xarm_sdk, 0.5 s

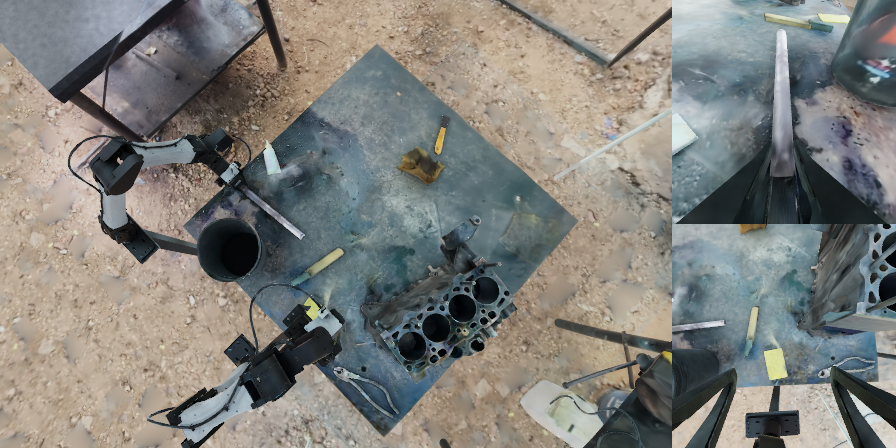R 278 -358 315, 48 -2 -88, -1 -100 1, 98. L 385 139 18, 3 -82 -57, -99 -9 7, 22. Camera 377 -316 1249, 11 11 -99, 70 -72 0
right.set_servo_cartesian([277.9, -358.5, 315.0, 179.1, -28.7, -0.4])
right.set_gripper_position(850)
left.set_servo_cartesian([384.5, 139.0, 18.4, 172.5, -55.2, -78.7])
left.set_gripper_position(191)

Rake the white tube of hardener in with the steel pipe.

right.set_servo_cartesian([277.9, -358.5, 315.1, 179.1, -28.8, -0.4])
left.set_servo_cartesian([399.0, 139.2, 17.4, 179.4, -56.9, -85.2])
left.set_gripper_position(93)
